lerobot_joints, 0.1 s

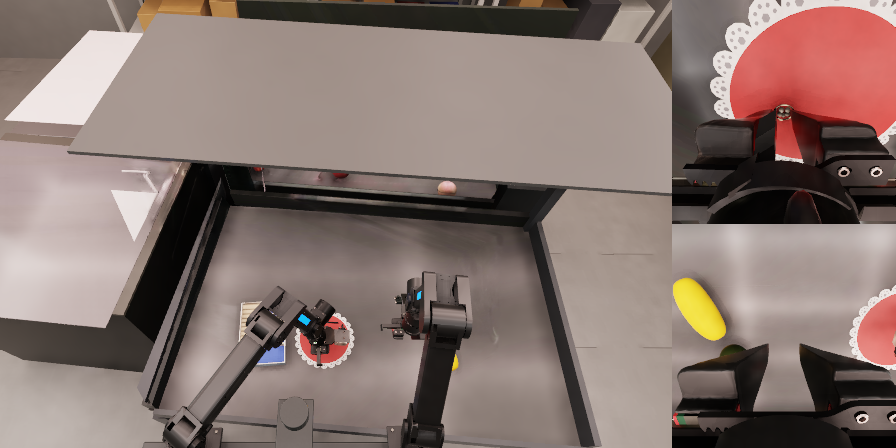R joints -8 125 54 -19 -1 -7, 298 -289 195, -2 0 -100, 1 100 0, 30. L joints -37 170 97 -7 10 53, 327 -45 15, -1 -25 -97, 100 0 -1, 16. Camera -93 -47 1344, 57 -2 -82, -1 -100 2
{"right_j1.pos": -7.9, "right_j2.pos": 125.2, "right_j3.pos": 54.0, "right_j4.pos": -19.3, "right_j5.pos": -0.8, "right_j6.pos": -6.6, "right_grip.pos": 35, "left_j1.pos": -37.2, "left_j2.pos": 169.9, "left_j3.pos": 96.5, "left_j4.pos": -7.4, "left_j5.pos": 10.3, "left_j6.pos": 53.0, "left_grip.pos": 19}

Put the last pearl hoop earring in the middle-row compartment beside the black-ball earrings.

{"right_j1.pos": -7.9, "right_j2.pos": 125.2, "right_j3.pos": 54.0, "right_j4.pos": -19.3, "right_j5.pos": -0.8, "right_j6.pos": -6.6, "right_grip.pos": 36, "left_j1.pos": -37.3, "left_j2.pos": 165.3, "left_j3.pos": 93.5, "left_j4.pos": -8.9, "left_j5.pos": 10.1, "left_j6.pos": 52.9, "left_grip.pos": 13}
